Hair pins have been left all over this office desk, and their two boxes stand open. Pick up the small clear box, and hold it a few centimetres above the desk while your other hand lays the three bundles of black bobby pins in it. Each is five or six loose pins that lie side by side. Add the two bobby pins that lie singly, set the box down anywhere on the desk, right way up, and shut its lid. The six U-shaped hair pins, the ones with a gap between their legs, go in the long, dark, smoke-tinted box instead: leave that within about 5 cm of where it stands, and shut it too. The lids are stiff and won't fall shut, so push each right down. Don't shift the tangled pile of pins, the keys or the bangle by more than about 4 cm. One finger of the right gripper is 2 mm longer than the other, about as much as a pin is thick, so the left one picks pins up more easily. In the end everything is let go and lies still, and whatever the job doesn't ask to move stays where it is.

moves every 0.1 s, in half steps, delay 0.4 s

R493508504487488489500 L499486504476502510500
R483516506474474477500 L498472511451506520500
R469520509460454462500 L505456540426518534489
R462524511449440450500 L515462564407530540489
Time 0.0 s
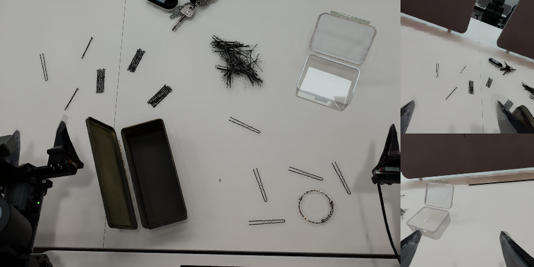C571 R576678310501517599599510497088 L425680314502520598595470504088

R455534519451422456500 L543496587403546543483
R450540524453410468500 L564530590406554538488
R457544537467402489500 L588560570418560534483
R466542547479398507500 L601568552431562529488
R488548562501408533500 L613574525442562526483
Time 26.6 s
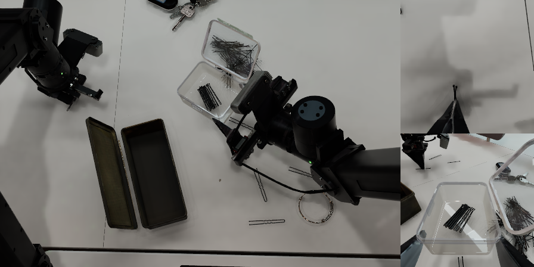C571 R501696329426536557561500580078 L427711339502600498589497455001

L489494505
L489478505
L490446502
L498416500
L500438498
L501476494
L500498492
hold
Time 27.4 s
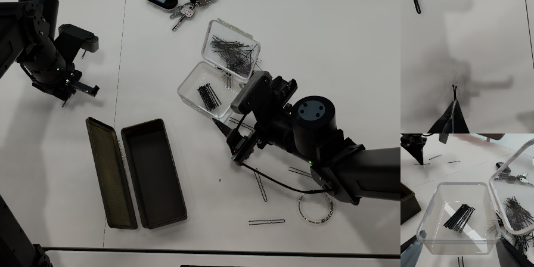C571 R501696329426536557561500580078 L425703340500600499590500456001

hold
hold
hold
hold
hold
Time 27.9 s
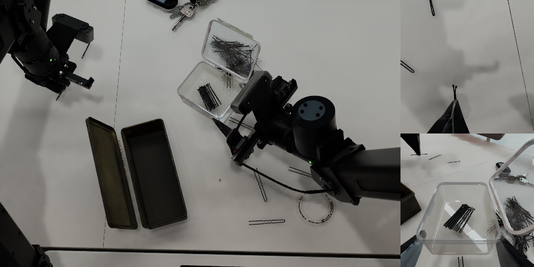C571 R501696329426536557561500580078 L425700340500600499590500456001

hold
L524486496500492498500
L550474494499482496500
L588454492500466492500
L612442488500454490500
L628442484499448486500
L631450482499444486500
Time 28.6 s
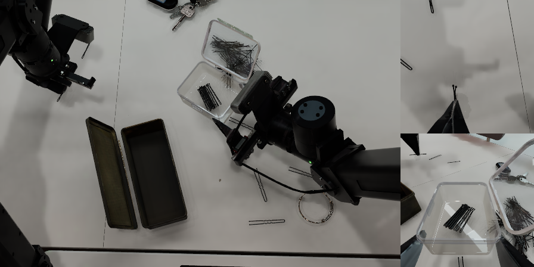C571 R501696329426536557561500580078 L429698339500600498592500460001

L633462481499442486500
L638472482497442488500
L640486484497442488500
L638500482497442488500
L621512490497448488500
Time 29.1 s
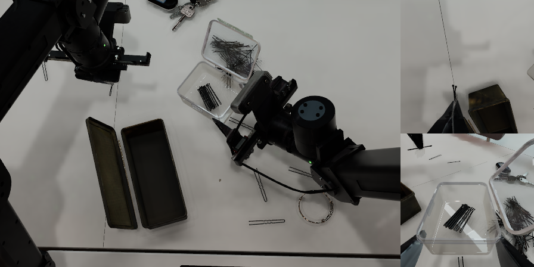C571 R501696329426536557561500580078 L455687336507600501599493491001

L606520498500454490500
L567542507501470494500
L534558515501486496500
L516558515
L509552514
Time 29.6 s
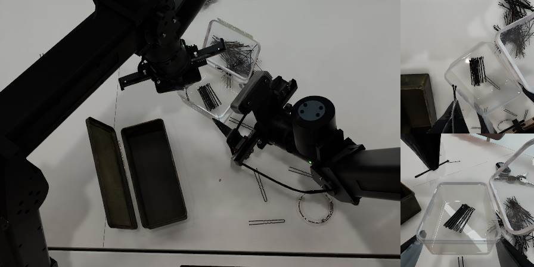C571 R501696329426536557561500580078 L486685332513599504594486530001

L507528513
L506512509
L505504505
L503504505
L503504503
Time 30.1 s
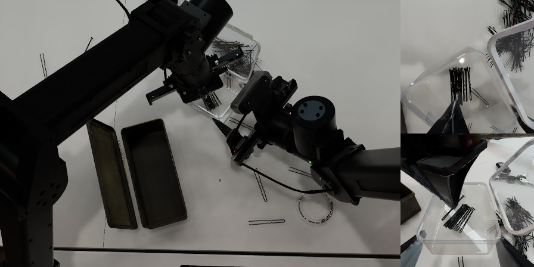C571 R501696329426536557561500580078 L492696333514599505591485539001

L503504503
hold
hold
hold
hold
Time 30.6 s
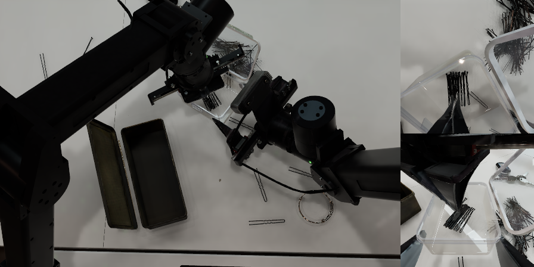C571 R501696329426536557561500580078 L493697334515599506591484539001

L500498500500500500514
L500496500500500500514
L497470495500500500510
L493442489
L469430497499506502500
L447430508499514504500
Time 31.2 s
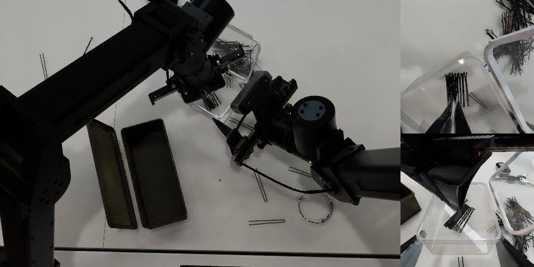C571 R501696329426536557561500580078 L493697334515599506591484539008

L411460533498526509506
L387484551498538511506
L378502559498544511506
L380510559496548511500
L386520557496548511500
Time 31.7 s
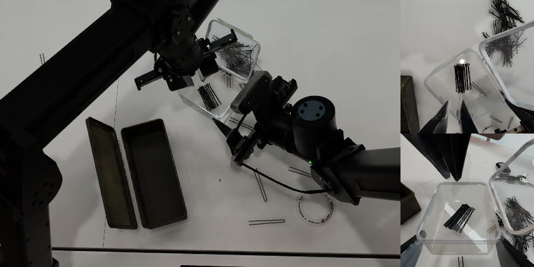C571 R501696329426536557561500580078 L487685336514599506593485534014

L388528557496550511500
L390542555496548511500
L391550554496548511500
L395556553498548511500
L401558552498546511500
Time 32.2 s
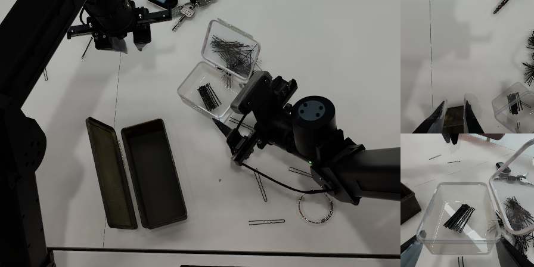C571 R501696329426536557561500580078 L459686353508600502599492506021

L433552536499534506500
L462546521501522504500
L490522509500512502500
L499508504
hold
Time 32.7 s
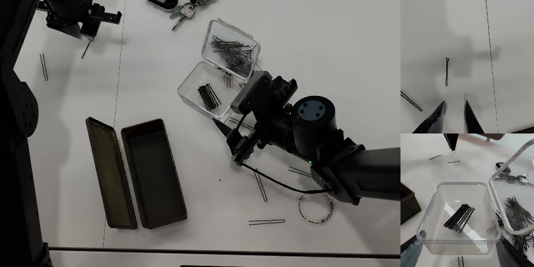C571 R501696329426536557561500580078 L433699366500600498597499474021

hold
L499500496
L501500496
L499500496
hold
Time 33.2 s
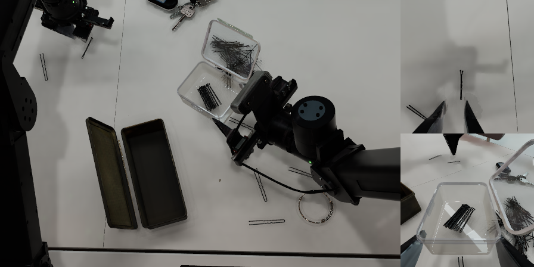C571 R501696329426536557561500580078 L430703368499600499595500467021

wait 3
L501518498500502498500
L503534497
L504536501502504500500
L506528507
L505518505
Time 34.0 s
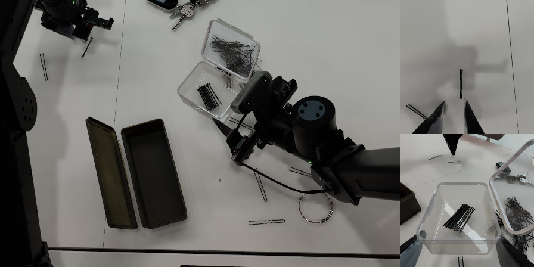C571 R501696329426536557561500580078 L430704367499600498594500467021

L503512505
L501512506
L501516506
L501516506502500500479
L501514506502500500479
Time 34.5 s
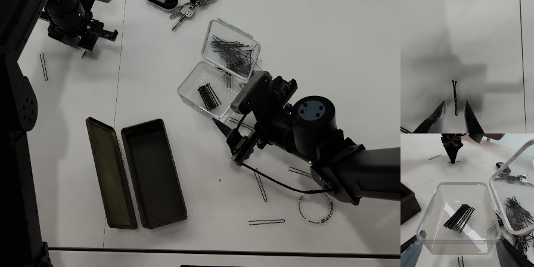C571 R501696329426536557561500580078 L431711366499600497594500465021

L496514507502500501491
L492514508
L492514508
L492514508
L492514508
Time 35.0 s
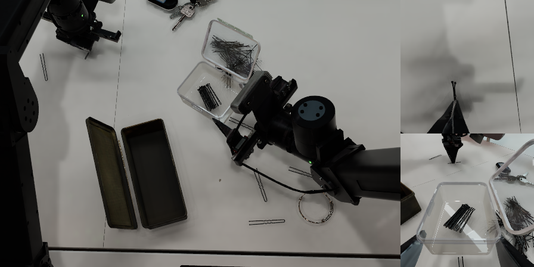C571 R501696329426536557561500580078 L433711366500600497593498464001

L492514508
L492498508
L492482508
L493448506
L499418502
L500442498
L499478494
L499500494
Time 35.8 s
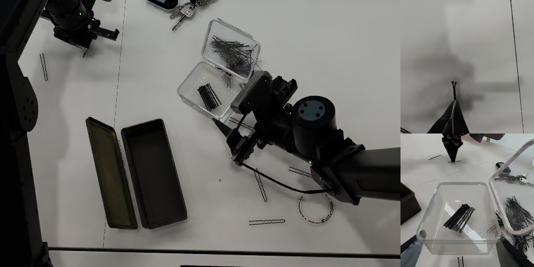C571 R501696329426536557561500580078 L431709367500600498593499464001

hold
hold
hold
L524486488501490498500
L545474475501482496500
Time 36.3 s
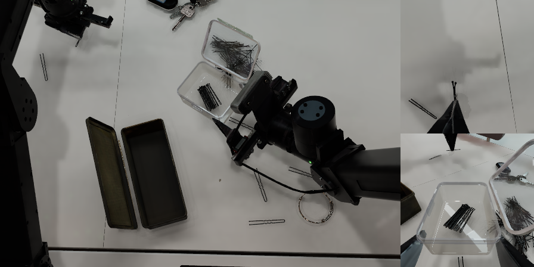C571 R501696329426536557561500580078 L431700367500600498593499464001

L582450456503470493500
L605434447504460489500
L619436437503454487500
L617444431501450487500
L619460431501448487500
L624470432501448487500
L626484432501448487500
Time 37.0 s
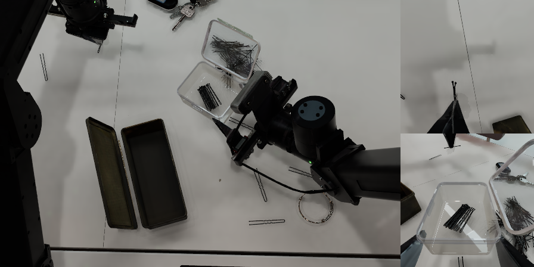C571 R501696329426536557561500580078 L446692358503600499598497482001

L626490432501448485500
L612502443501452487500
L600508454503456487500
L563534479503470493500
L533552500503484495500
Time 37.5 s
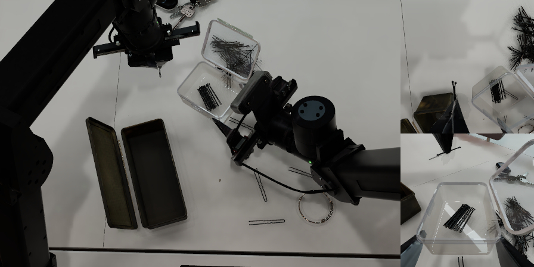C571 R501696329426536557561500580078 L475685341510600502598490517001

L514554515503492497500
L510552516
L507528513
L504510507
L501500504
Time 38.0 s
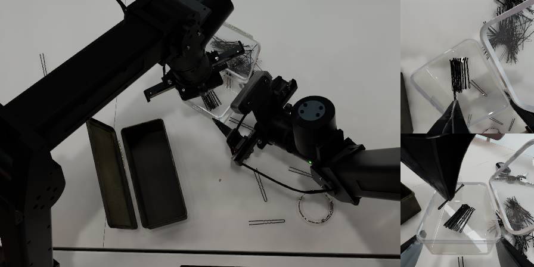C571 R501696329426536557561500580078 L492692332514599505591485538001

hold
hold
hold
hold
hold
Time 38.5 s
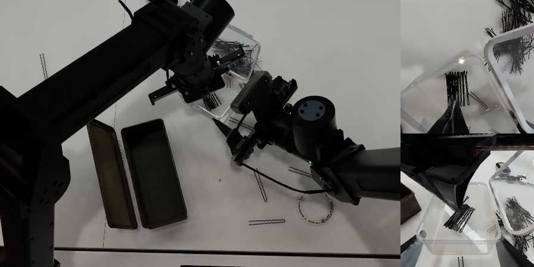C571 R501696329426536557561500580078 L493697334515599505591484539001

hold
L500498500500500500514
L500498500500500500514
L497470497500500500510
L494442491
L491424488500504500500
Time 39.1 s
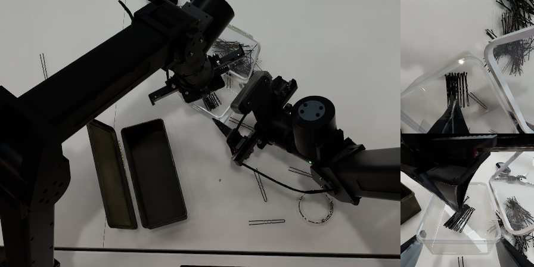C571 R501696329426536557561500580078 L493697334515599506591484539002

L491424486502510501500
R478516503500504500490 L493438489506530501500
R456530504500508500490 L498448492512548499500
R444538507500514500490 L504460509518562496500
R445536511500516502490 L507470523521570495500
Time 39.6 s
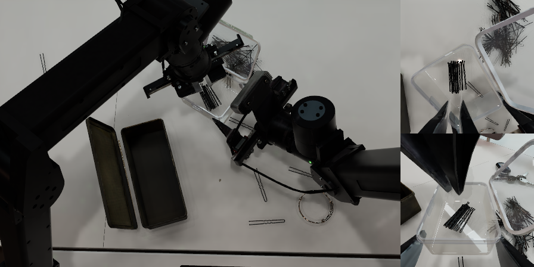C571 R501696329426536557561500580078 L492687334516599507591483539013

R468530512501512504490 L515486548527586494495
R487526507500508502490 L522498569533600492495
R499518504 L530512583535608490500
R503514503 L530516585535612492500
R504514501 L531514579535608490500
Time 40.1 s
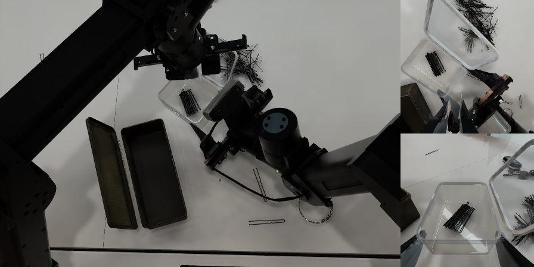C571 R491703329429536561565499576078 L492677336521597512598479497012

R506514501 L528514574533604490500
R506514501 L521510546521578493492
R506514501 L515508519512552497492
R506514501 L510502500503528497500
R506512499 L509498494501512496500
